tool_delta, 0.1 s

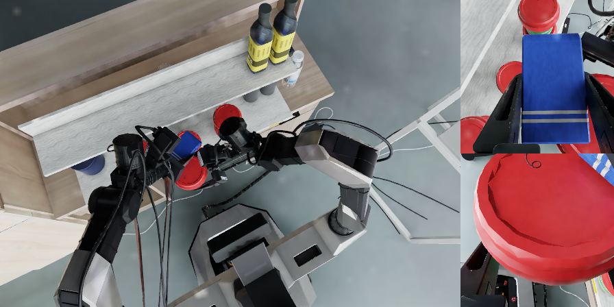R -99 797 180, -86 39 -32, -34 1 94, 75. L -124 728 227, 49 62 61, 77 1 -63, 49. Camera 1117, 0 96 29, 100 0 0

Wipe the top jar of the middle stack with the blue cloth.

R501500500501501500483 L488511497499497500483
